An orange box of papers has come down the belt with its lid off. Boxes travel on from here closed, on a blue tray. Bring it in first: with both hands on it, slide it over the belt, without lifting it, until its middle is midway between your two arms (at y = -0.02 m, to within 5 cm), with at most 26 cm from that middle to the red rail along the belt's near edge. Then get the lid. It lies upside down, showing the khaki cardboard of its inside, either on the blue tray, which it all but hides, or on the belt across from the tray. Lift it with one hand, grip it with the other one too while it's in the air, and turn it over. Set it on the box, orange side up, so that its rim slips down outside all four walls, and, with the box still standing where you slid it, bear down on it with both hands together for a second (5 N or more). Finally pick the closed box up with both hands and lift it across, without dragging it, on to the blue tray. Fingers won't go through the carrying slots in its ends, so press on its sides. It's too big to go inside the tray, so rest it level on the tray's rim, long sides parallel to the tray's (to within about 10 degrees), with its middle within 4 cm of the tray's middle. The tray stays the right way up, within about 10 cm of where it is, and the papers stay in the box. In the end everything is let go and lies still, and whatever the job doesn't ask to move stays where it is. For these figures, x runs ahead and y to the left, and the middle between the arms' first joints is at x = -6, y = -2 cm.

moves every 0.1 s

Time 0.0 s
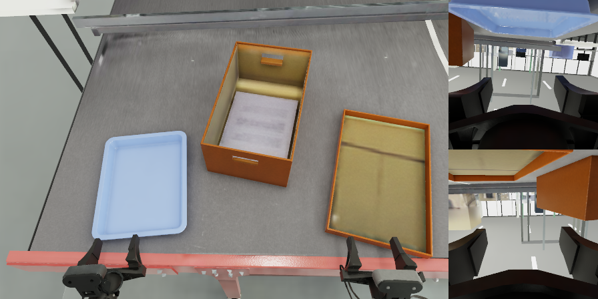C558 R575685304502516599400498502085 L428686306496519598400507495086

R500500501498500503500 L499501501496499496500
R500500502495501506500 L499501502492498492500
R498501506490502513494 L500499507485495482492
R497497509486503518494 L501490511481493475492
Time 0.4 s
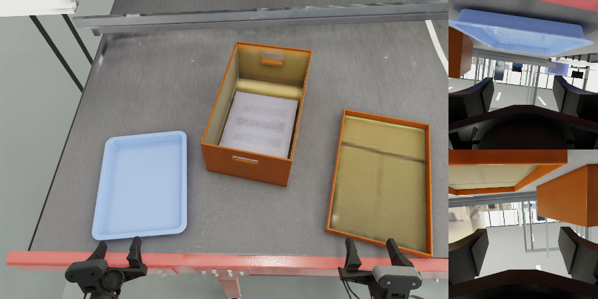C558 R574689304501525597401490504082 L428693306496535594402516490080

R495489515484505525491 L505473521480491468489
R493483520483506529494 L509465529480490466493
R491482526483508531492 L514462540481490465491
R489483530482508532494 L517461547482491466493
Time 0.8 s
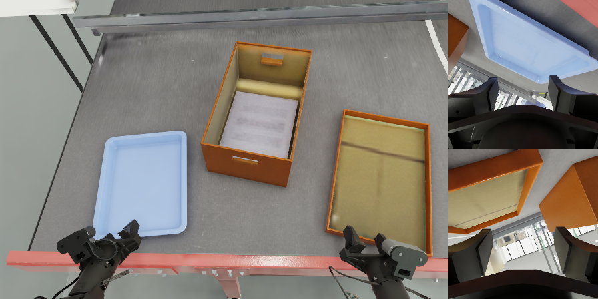C558 R572689310497545589410461517071 L431688313502561580415543469068

R487484535483509532491 L521462556484492467491
R486484539483509533494 L524463562486494469494
R484485544484509533493 L526466570487495470500
R482485547485508532495 L528468574488497471500
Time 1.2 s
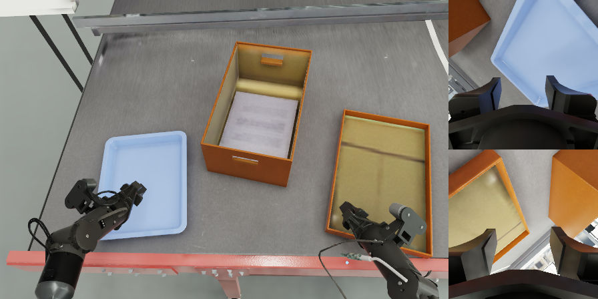C558 R569688322488560579433436538062 L438683332516575564435557450061

R479487552487507532500 L531473577490498472500
R477489554487507532500 L534476577492499473500
R475491558488507533500 L537480576493500474500
R474490560489507533500 L541482574495502474500
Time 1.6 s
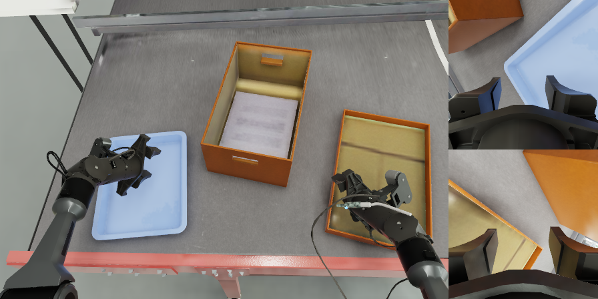C558 R565691340476567570462427557060 L446685358532578553453562437061

R472492562490506533500 L544485571496503475500
R470492562492506534500 L546486568497504476500
R470491558494504532500 L549488562498505476500
R469488554496503531500 L551487557499506477500
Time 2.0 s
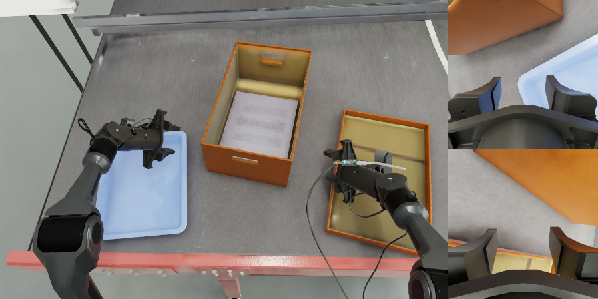C558 R562700361466567566495429570060 L457697382547576545467562429061

R470483545499501527500 L550483546501506479500
R470478538501499524500 L547477536502506481500
R472472527504497520500 L540467523504506484500
R473466521506495517500 L536463517505506486500
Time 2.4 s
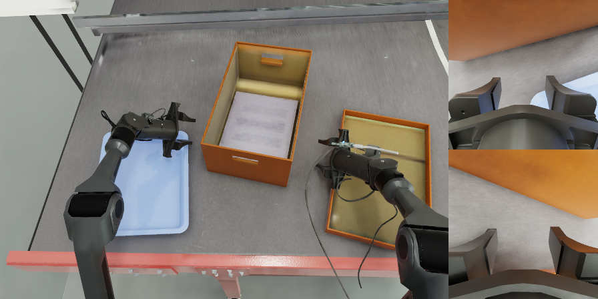C558 R560708373461566565514435575060 L467706394557571541476562425061

R475460511507493513500 L528460507506506489500
R476456505509492510500 L521455500506506492500
R477454501509491509500 L516451497507506494500
R477454500510491508500 L514450496507506495500
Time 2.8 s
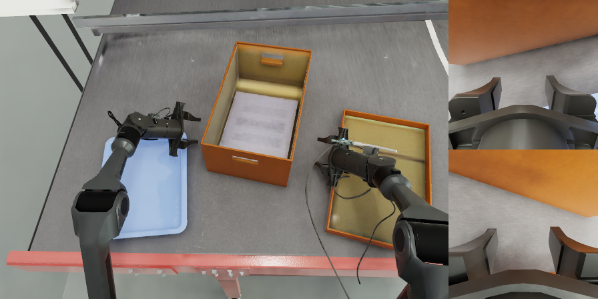C558 R560709375460565565518436575060 L470708396559570540478562425061

R477454500510491508500 L514450496507506495500
R477453500510490508500 L514450496507506495500
R479458499509491507500 L513453496506505495500
R482468497506492505500 L511459495505504496500
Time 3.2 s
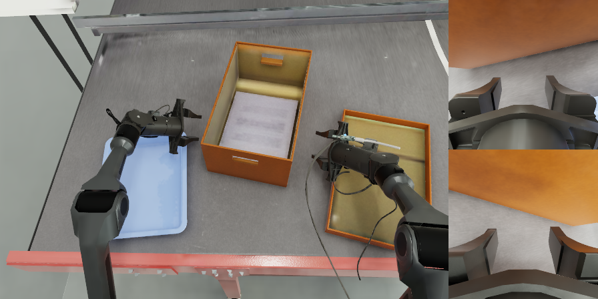C558 R557701376456559567517432571060 L471703396562567541478565427061

R487482495503494504500 L508468497504503497500
R491492496501496503500 L505482498503501498500
R495498497 L503494499
R498500498
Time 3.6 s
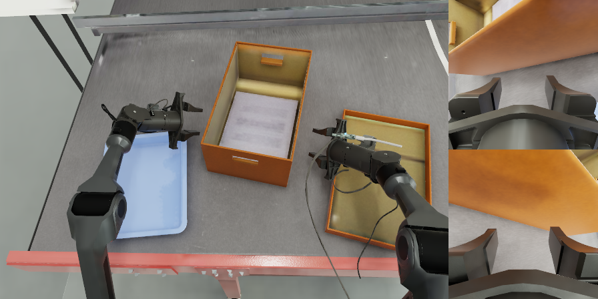C558 R554697376451556567516431570060 L473696396565564541478568430061

L500504500
L499505500
L499503500
L499503501
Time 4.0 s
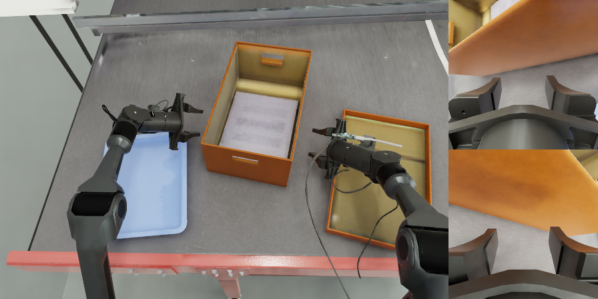C558 R554697376451556567516431570060 L473696395565564541478567429061

L498501501
hold
hold
hold
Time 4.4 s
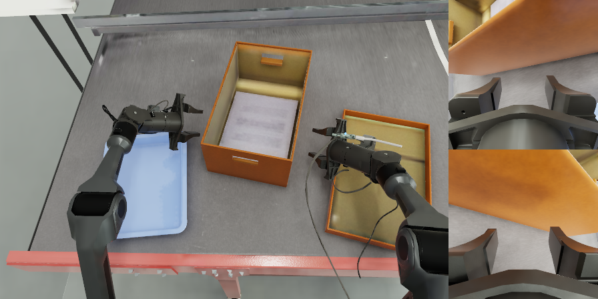C558 R554697376451556567516431570060 L473697395564564541478567429061

hold
R497501500 L503500500
R494500501 L505500499
R489500502 L511500498
R487500504 L515499497
R487500506 L517498497
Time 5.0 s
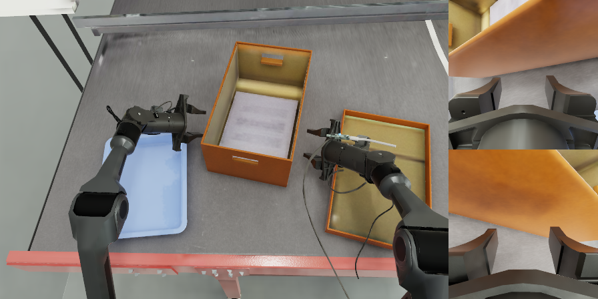C558 R550697375449556565515431571060 L476697395564565541477567430061

R488500508 L517498496
R491500508 L514498497
R492501508 L512498498
R494502508 L510498498
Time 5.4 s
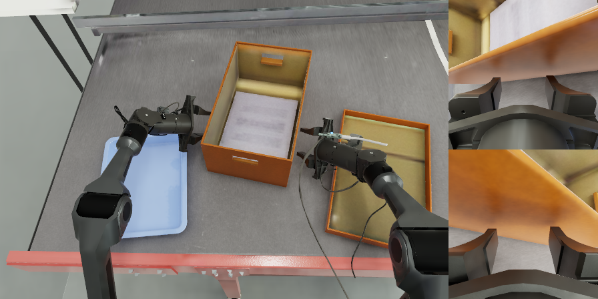C558 R545697376449556566515431571060 L481697393565564541477567430061

R496502508 L509498498
R491502505499501501500 L515499494498502499500
R486501502499498501500 L522500490497504498500
R476500497499495503500 L531500483496507496500
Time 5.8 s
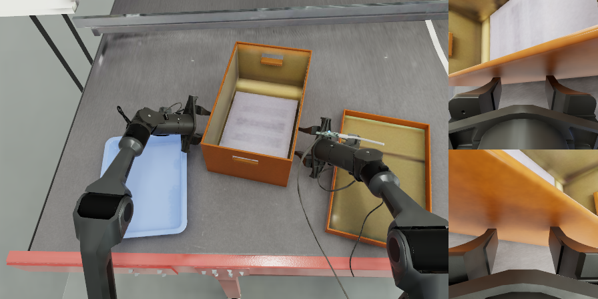C558 R544697377450556566517432571060 L482697393565564541477567430061

R467499493499491503500 L543501476494510495500
R468499486500490503500 L540501469494509496500
R470500480500489502500 L536502462495507496500
R470500470500486502500 L533502450494506496500
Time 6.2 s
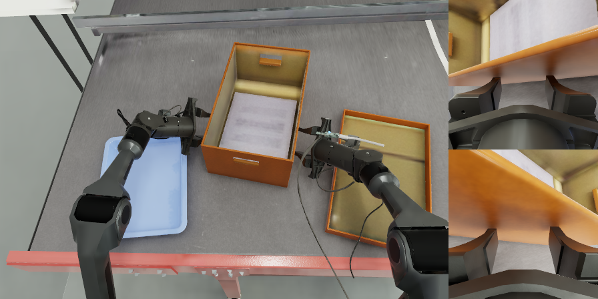C558 R544697376450555566519432571060 L481697390563564543479568429061

R470500462500484501500 L531503441494505496500
R470500457500483502500 L530502437495505496500
R471499455500483503500 L529501436496505496500
R471498454500483503500 L528500438496505496500
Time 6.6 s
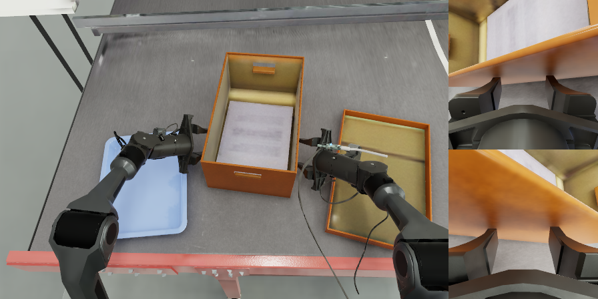C558 R543697366447556563514432572060 L480697376561565546484567427061

R471497454500483503500 L528500438497505495500
R472497455500483503500 L527500439497505495500
R472497455500482504500 L526501440497505495500
R472497455500482504500 L525501442496505495500
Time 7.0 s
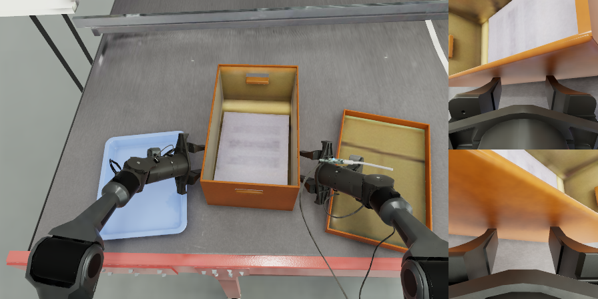C558 R542697356444557560509432573060 L478696361557564551489568428061

R473498454500482504500 L525502442496505495500
R474499453500483504500 L524503442496505495500
R474500453499482504500 L523503443496505495500
R475500453499482504500 L523504444495505495500
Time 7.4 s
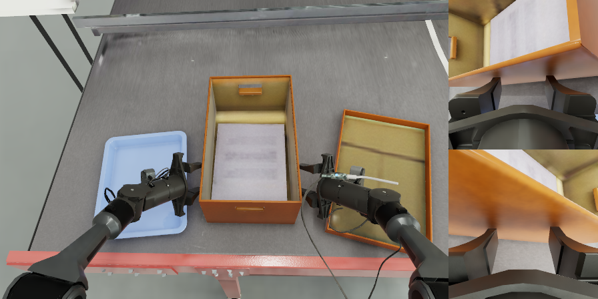C558 R541696346440556557504431572060 L476695347554563556494569428061

R475500454498483504500 L522505446495504495500
R476501459498484504500 L523506453495505495500
R477502464498485504500 L523507461494506495500
R481503474498487503500 L520508476494507496500
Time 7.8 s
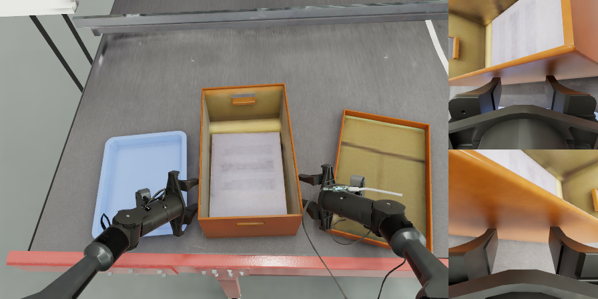C558 R540696339437556554501430572060 L475694336551562560498570429061

R485504482498490503500 L517509486494507497500
R493505491498494501500 L509511495495504499500
R500507497498497499500 L500512500496501501500
R506507498498497499500 L495512499496502501500
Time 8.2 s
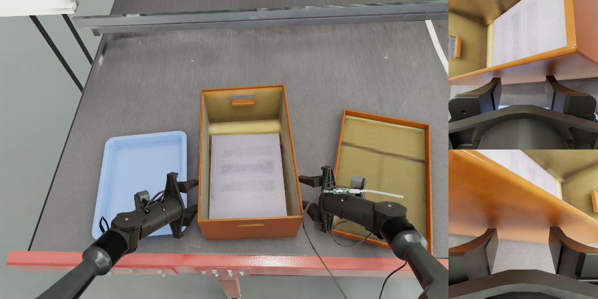C558 R540696337437556554499430571060 L475693335551561561500570429061

R512508498498497500500 L489514498495502501500
R518508499497497500500 L483516497495503501500
R522508500497498500500 L482517494495505501500
R518508500497498501500 L489517493495507502500
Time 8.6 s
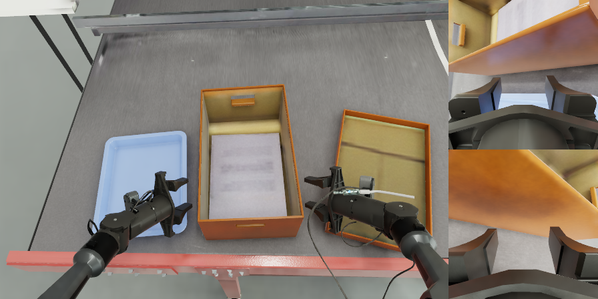C558 R546695337437556554497429570060 L467692337548561563503571429061

R512508500497498501500 L495517493494507502500
R506509500496498501500 L502517494494507501500
R502509501496499501500 L505516494494507500500
R500509501496499502500 L507516494494506500500
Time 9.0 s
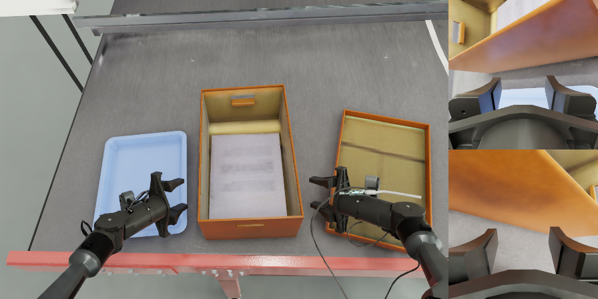C558 R548695337436556553496429570060 L465692336549561563501571430061

R500510501496499502500 L507516494494506500500
R500510501496499502500 L507517494494506501500
R500509501496499502500 L506517495494506501500
R500507501496500502500 L506516496494505500500
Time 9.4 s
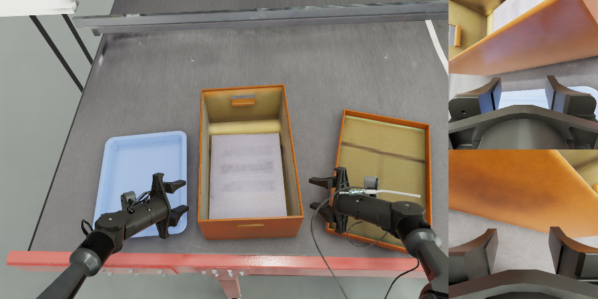C558 R548697337436556552497430572060 L466694335550563559499569428061

R500503501 L504511497496503500500
L502505499
hold
hold
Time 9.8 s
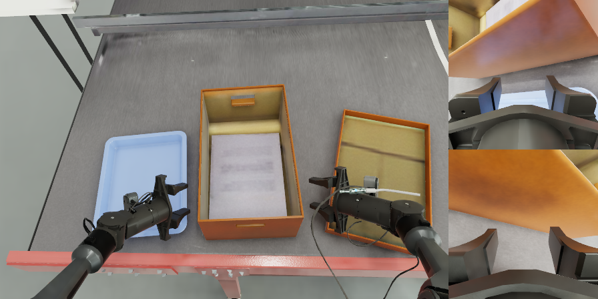C558 R548697337435556551497431573060 L467696334551564557497567426061

hold
hold
hold
R506497503504498495500
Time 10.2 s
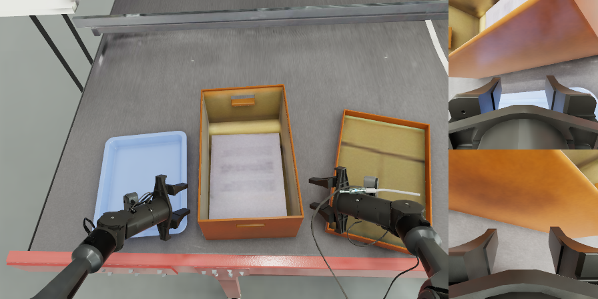C558 R548697337435557551497431573060 L467697334551564557497567426061

R511493506508496491500
R526487513514492482495
R538481518520490474495
R555478522523488464492
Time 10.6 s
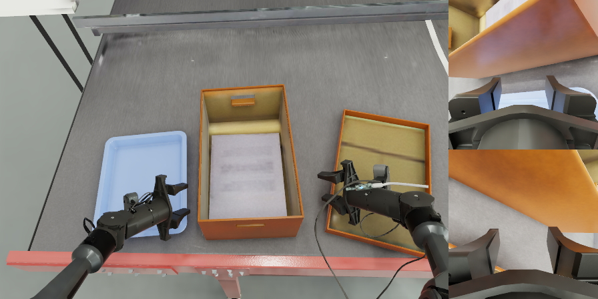C558 R557694341442562553477425562055 L467697334551564557497567426061

R566479524523487458494
R577484524519488455492
R583488523516490454495
R586496521511492456500
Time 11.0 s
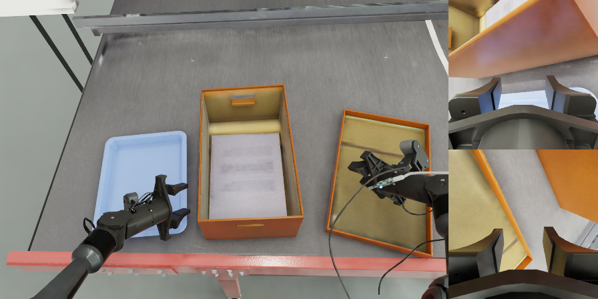C558 R579689347463574557436436542046 L467697334551564557497567426061

R589502520507494458500
R590508518503495461500
R593510517502495462500
R591514515500495464500
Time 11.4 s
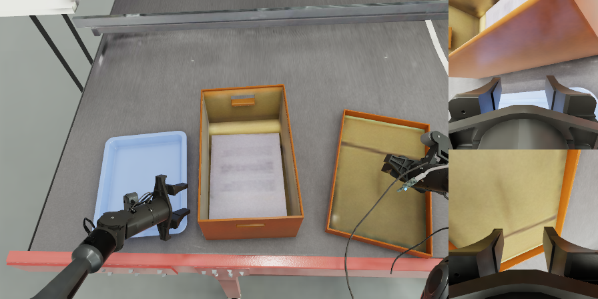C558 R604694348485585551413464535046 L467697334551564557497567426061

R589516513499495466500
R579516511499496470500
R569514509499496474500
R554507509501497479500
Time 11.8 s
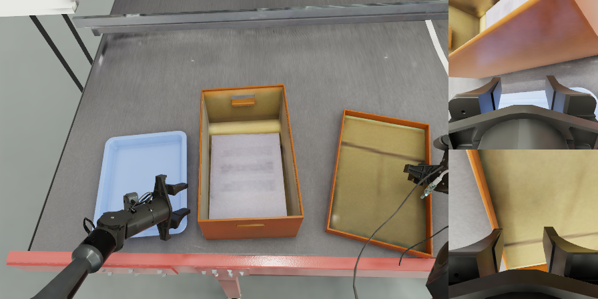C558 R624705348500591541406487530046 L467696334551564557497567426061

R544500509503498482500
R532492510505499485500
R524486511507500487500
R519482512508500489500
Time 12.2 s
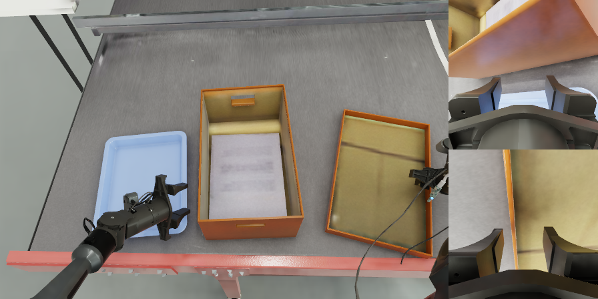C558 R629709347504593537404492528046 L467696334551564557497567426061

R517481512509501489500
R517482512508501490500
R517482511508501490500
R514483510508501491500
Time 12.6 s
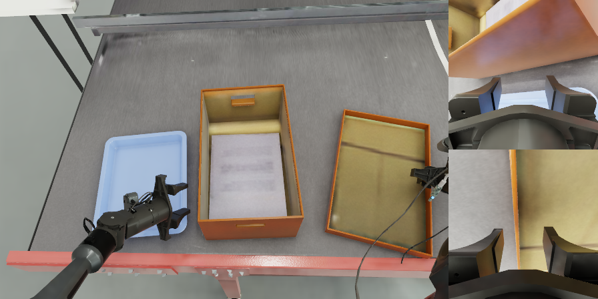C558 R631708348507592539404495528046 L467696334551564557497567426061

R511485509507501493500
R508489506505501495500
R504495503502500497500
R502499501
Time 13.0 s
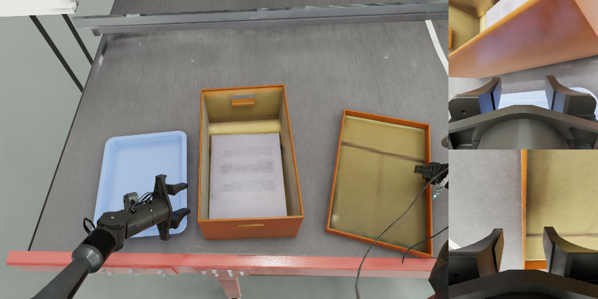C558 R633704350512589543404499528046 L467696334551564557497567426061

hold
hold
hold
hold
R499509500 L501491503504501503500
